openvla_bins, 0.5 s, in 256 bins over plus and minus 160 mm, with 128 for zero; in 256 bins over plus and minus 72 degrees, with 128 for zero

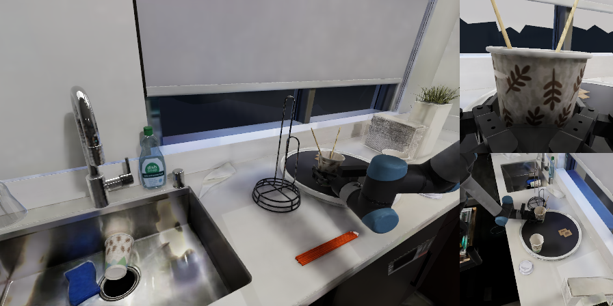R 356 55 830, -12 -41 90, 99 -2 12, 76. Camera 457, 3 -91 -41

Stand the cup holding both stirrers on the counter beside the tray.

128 129 128 128 128 128 201
